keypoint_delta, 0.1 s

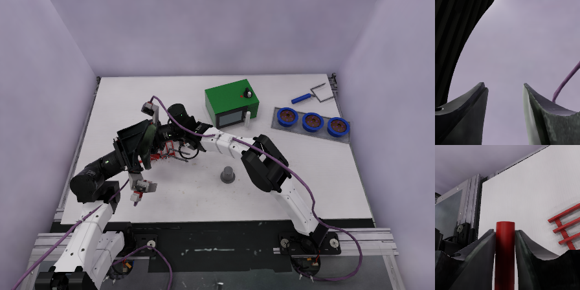R -267 789 453, -97 20 -13, 1 58 81, 20. L -171 553 378, 88 -35 32, 21 90 38, 42. Camera 941, 0 86 51, 100 0 0

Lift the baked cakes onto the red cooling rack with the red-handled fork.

R535469509505501495502483458 L503532508501519503508510498
